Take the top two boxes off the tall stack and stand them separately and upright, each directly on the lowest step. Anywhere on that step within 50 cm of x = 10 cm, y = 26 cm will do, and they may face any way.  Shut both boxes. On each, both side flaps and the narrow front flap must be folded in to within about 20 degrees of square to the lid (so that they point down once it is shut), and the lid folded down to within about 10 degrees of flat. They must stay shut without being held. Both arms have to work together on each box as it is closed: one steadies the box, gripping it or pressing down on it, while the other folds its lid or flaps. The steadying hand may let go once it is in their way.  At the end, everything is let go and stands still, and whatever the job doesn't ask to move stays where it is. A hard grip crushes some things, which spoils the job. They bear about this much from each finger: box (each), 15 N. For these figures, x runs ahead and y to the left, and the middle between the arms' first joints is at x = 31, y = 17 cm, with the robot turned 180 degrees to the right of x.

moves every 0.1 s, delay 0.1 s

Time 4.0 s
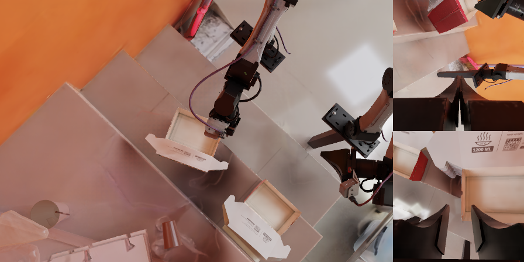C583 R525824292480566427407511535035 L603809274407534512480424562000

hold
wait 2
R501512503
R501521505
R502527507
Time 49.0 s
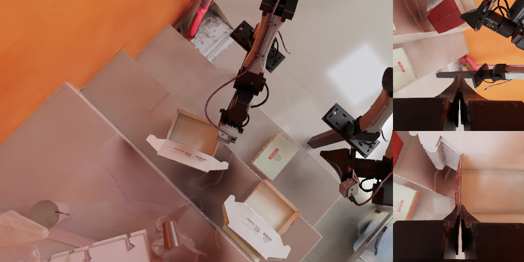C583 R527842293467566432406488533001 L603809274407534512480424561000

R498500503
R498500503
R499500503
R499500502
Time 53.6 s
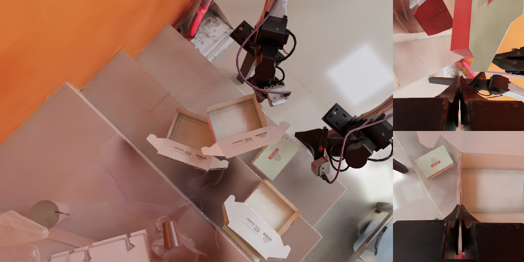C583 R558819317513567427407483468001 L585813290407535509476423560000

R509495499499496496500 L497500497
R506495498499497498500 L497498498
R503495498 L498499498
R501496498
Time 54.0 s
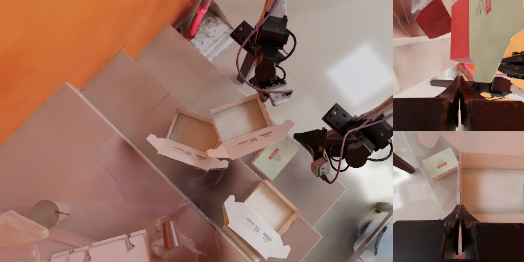C583 R561819318518566427408487464001 L584813289406534507477424561000

R499495498
R498496498 L500502501
R499497498 L501502501
hold
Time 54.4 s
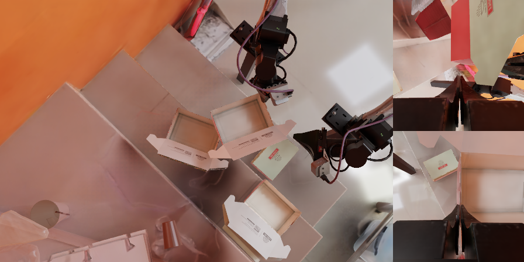C583 R561818317519565427408486464001 L584813289406533507478424562000

hold
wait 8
L495493513
L490485524
L490482524
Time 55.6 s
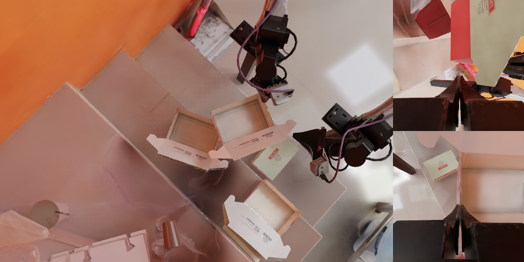C583 R561818317519565427408486464001 L583814291407535509478424561000

L487476518500496501500
L482471513499492502500
L471468511498493503500
L463469505499492503500
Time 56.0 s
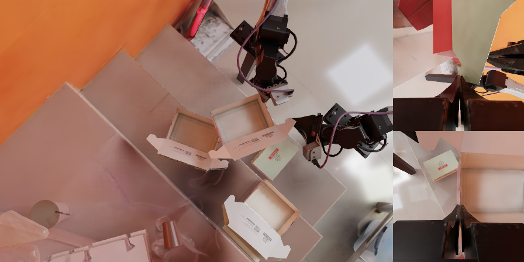C583 R561818317519565427408486464001 L580811303409537516480424562000

L457474489499490504500
L455474481498491507500
L464471480497493510500
L471468483497495512500
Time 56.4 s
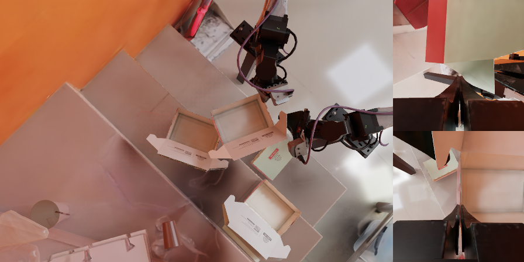C583 R561818317519565427408486464001 L571813304412545513471426560000

L480466487497496513500
L484466489497496513500
L500468495497497512500
L515470500498497511500
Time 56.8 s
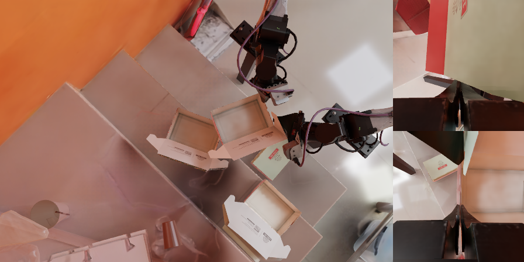C583 R561818317519565427408486464001 L568812302411543512472425560000

L525473489498497510500
L531487478499497505500
L533502470
L525507485500504498500
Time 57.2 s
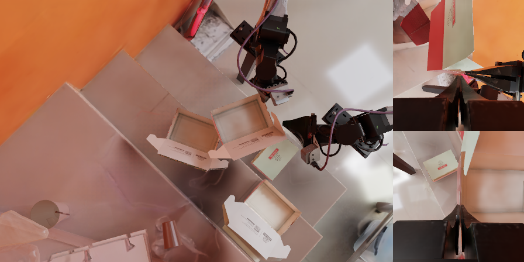C583 R561818317519565427408486464001 L575804295406533503475424560000

R503500503500496500500 L528506494500504499500
R505501506500492500500 L532504496499502501500
R505501506500492500500 L529502495
R509503509501489499500 L528503492500503496500
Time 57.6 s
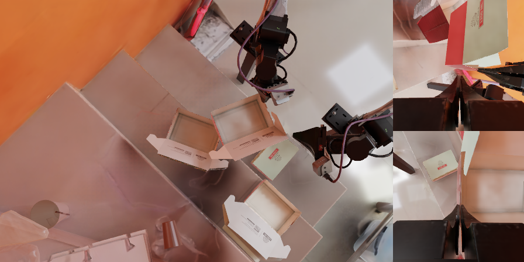C583 R561818317520565427409485462001 L583807287407535497469424557000

R511503512501486498500 L526506492503508490500
R513503515501484498500 L518505489505509486500
R515502516501482498500 L507498492504511487500
R517501516501481498500 L497497498504513488500
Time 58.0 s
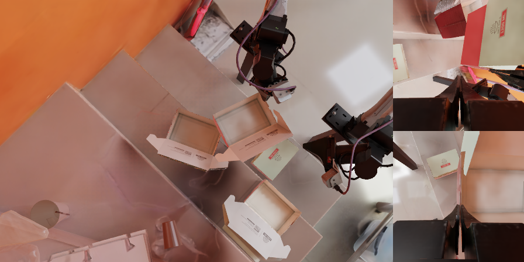C583 R562819319526566429413485453001 L590811280412547497458426552000

R517501515501481498500 L493497496504511488500
R516501515501481497500 L491496494504509487500
R516503516501481497500 L491497490504507487500
R516503516501481497500 L493498486505505486500
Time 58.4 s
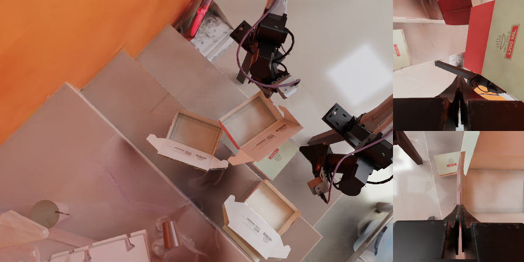C583 R565818321536565433421483441001 L588812278420560511453428550000

R517503516502481497500 L495499485506505486500
R517503515502481496500 L496499484507505485500
R517503515502481496500 L498500484508505485500
R517503516502481495500 L500500484509505485500
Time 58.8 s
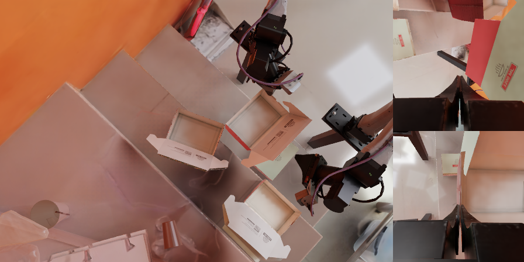C583 R567818323545566439431481430001 L584813271430569519444431546000

R517503516502481495500 L502500484510505486500
R517502515502482495500 L502501486511505486500
R517502515503482495500 L503501487512505486500
R515501514503486494500 L490500495513508486500
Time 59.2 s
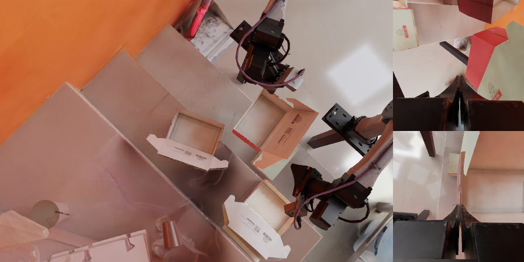C583 R569819325552567447444481420001 L581815264441576529437435542000

R513500513503491494500 L478500504513512486500
R512500512502494493500 L479499510511511489500
R511500511502496493500 L479490520508508492500
R510500511502497493500 L481481524506503495500
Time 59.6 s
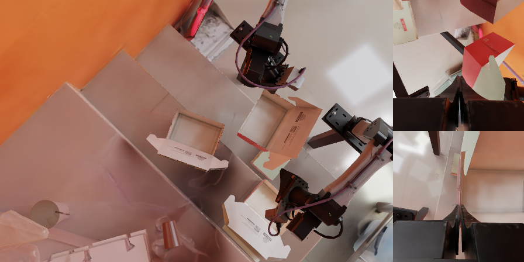C583 R570819325556567452450481415001 L573817262453578541434438542000

R510500511503498493500 L482478520504501496500
R509500509503498494500 L481479522504499496500
R508501507503499496500 L481481524505498495500
R505501505502499497500 L486483529505497495500
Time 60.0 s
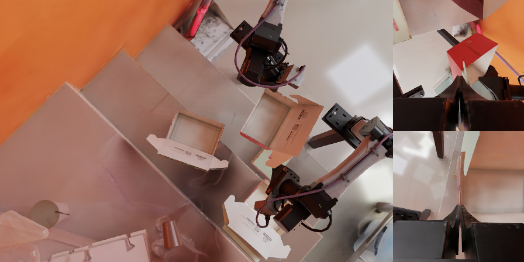C583 R572819327560565454451484414001 L566811268454578543436438545000

R502501503 L491484533505497495500
R501501502 L500487533504497496500
L507487531502497497500
L510487524501497499500
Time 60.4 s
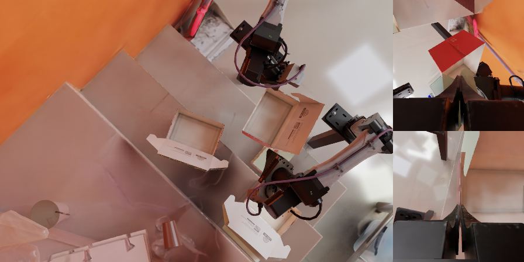C583 R573819328562565455451486414001 L563809278458578546433439543000

L508489516
L500491495
R499501499 L493491480
R499501499 L500482471497496502500
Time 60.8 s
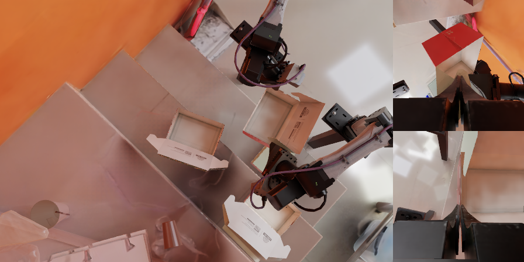C583 R573819328562565455452487414001 L564807281457578545433439542000

R499501499 L511477467494494503500
R499501499 L525473471492492503500
R499502499 L523474482493495503500
R508508491 L528476483491496505500
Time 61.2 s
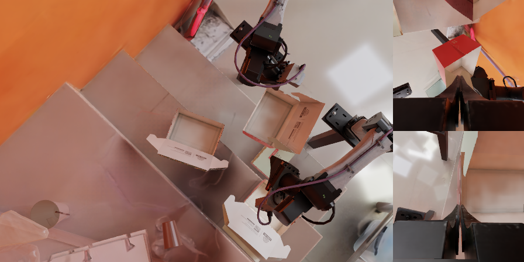C583 R573819328562565455452487414001 L565804270451579538431439539000

R518515484 L533482481491496505500
R524521476 L539489476490495505500
R513515476498505502500 L532495483493497503500
R510513469497507503500 L530498484492498502500
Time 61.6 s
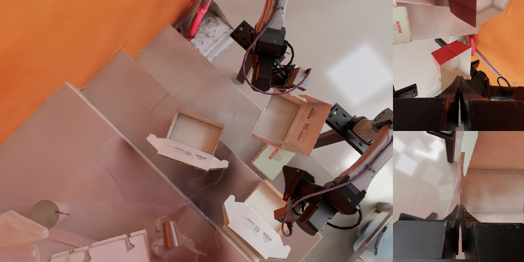C583 R581824327566565461456491411001 L573800262444579527431438538000

R512514465496508503500 L531499481490498502500
R519519463497506503500 L537499476489496502500
R512514468496506502500 L530496480490497502500
R511514464495508502500 L528497481488498501500
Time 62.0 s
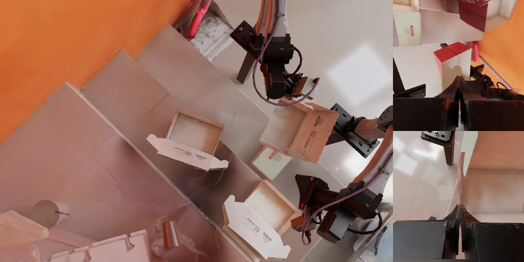C583 R587830321565566462456491410001 L583801255442580519429440537000

R513514461493507502500 L530500480486499500500
R520519459494505502500 L535502475484497499500
R514514465494506502500 L528500479486497499500
R513514463493506502500 L527502481487499498540
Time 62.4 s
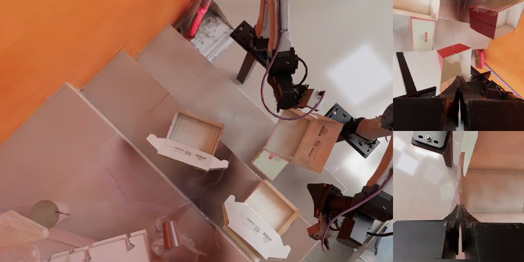C583 R593837315564567463455493411001 L592802248442581508427444539000

R515515461492506501500 L529505481487501497540
R520521459493505501500 L536507477487500495540
R514515465493505501500 L529504482488500496513
R514513463492506501500 L528506486489502495508
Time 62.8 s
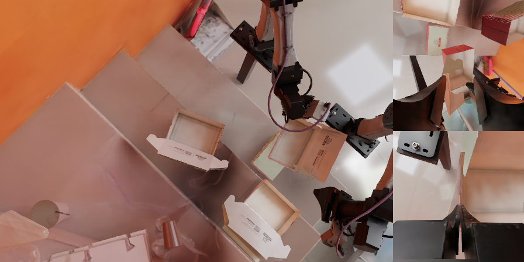C583 R599844308563568463455493411001 L601805242445584499424450541048

R516514460491506501500 L529510488490503493500
R521520457492505501500 L536513486490502492500
R516511461491504500500 L529509488492502493500
R517505455489505499500 L528512490492503493500
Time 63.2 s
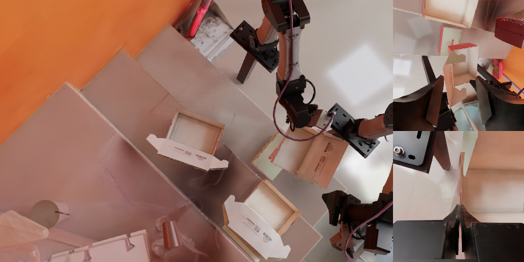C583 R603854304562570465455495411001 L609810238450586494421457543051

R519504450487505499500 L529516491491504492500
R524512448488504499500 L534523491491503491500
R518508458490504499500 L527515492492502493500
R517509459490505499500 L526515491490503493500
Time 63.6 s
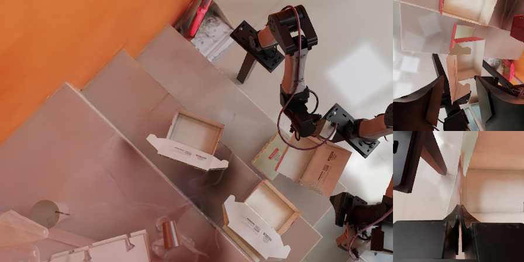C583 R608861296562570463454494411001 L617817236456590492418464545051

R519510456489505499500 L526518490489503492500
R523519453490504499500 L531526491490503491500
R518513462491504499500 L525518491491503492500
R516514463491505499500 L523520490490504492500
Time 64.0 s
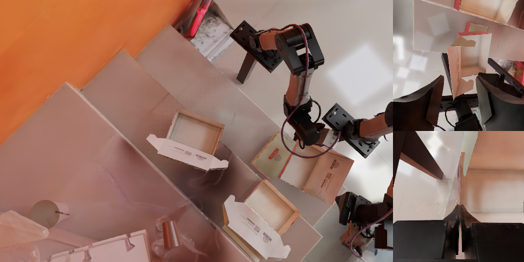C583 R613870289562569463454493412001 L625825235462592489416471547051

R518516462490506499500 L522523490489505492500
R521524459491507499500 L526531491490504491500
R516518467492506500500 L521521490491503492500
R514518469492507500500 L519522489489505492500
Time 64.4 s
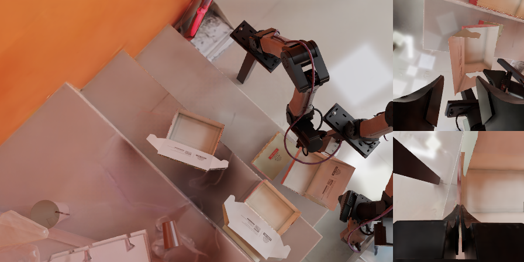C583 R618879284561569461453493412001 L631835236468594486416479550051

R514520468491509499500 L518526490489506492500
R516528467491509499500 L520535494490506491500
R512522474492508500500 L517524492490505493500
R510520476492509499500 L514524490489505493500
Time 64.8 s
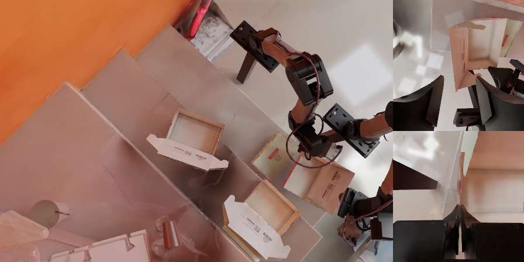C583 R621888280559570460450493414001 L635846237473595484417486555051

R509519475491509499500 L513527491488506492500
R510526474491509499500 L514535496489506491500
R507521479492508499500 L511525494491505493500
R506520481492508499500 L510525490490505494500
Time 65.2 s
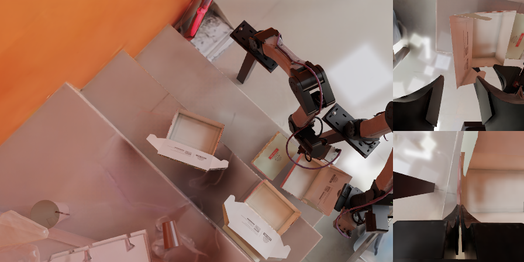C583 R623898279557570457447492416001 L638857239477595480419493559051

R507520480491508499500 L509529488490505494500
R508523479491508499500 L510538496493505493500
R506519482492507499500 L509531496494504494500
R504516484492507499500 L508525491493503495500
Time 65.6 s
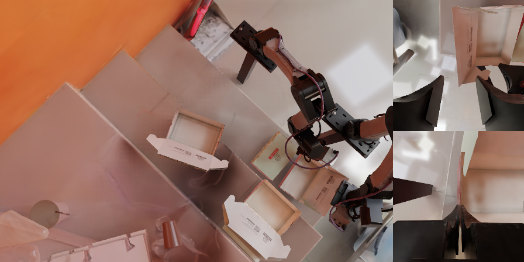C583 R624907278556570455444492418001 L640867241480595477421498562051

R504511482492506499500 L507519487492503496500
R505510482492506499500 L506520490493502496500
R504509484492505499500 L506518493495502496500
R504508486493505499500 L506514493495502497500
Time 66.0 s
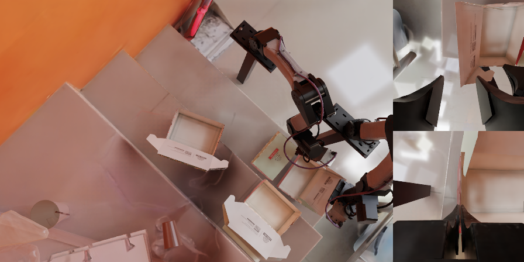C583 R624912277555569453442491419001 L641874241482595474422502563051

R503507486493505499500 L506511493496502497500
R503506486493505499500 L506510494496502497500
R502507488494505500500 L506510496497501497500
R502507490495505500500 L506510497498501497500
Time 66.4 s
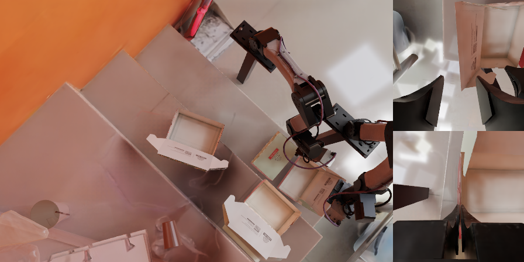C583 R625914276555568452442490419001 L641878240482594472423505564051

R501508491495505500500 L506510497498501497500
R501507491495505500500 L506507497498501497500
R500506492496505500500 L506504498498501497500
R500504492496505500500 L505502497499501497500
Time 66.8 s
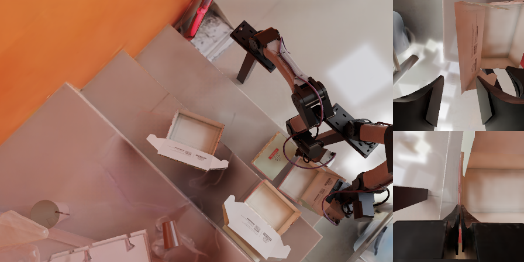C583 R625915276555567451442489420001 L641880240483594471424506564051

R500504492496505500500 L505502497
R500504492496505500500 L505502498
R500504492496505500500 L505502498
R499504494497504501500 L504501498
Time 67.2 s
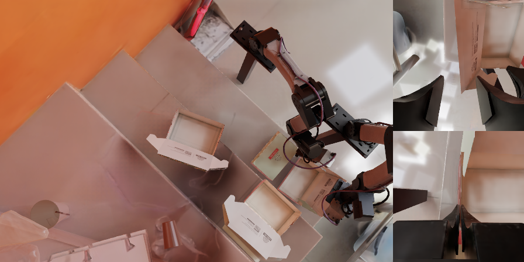C583 R626915275555566449440489420001 L642881240483594471424507565051

R498503497498503501500 L503500498
R496503499 L502500498
R496503500 L501500498
R496503501
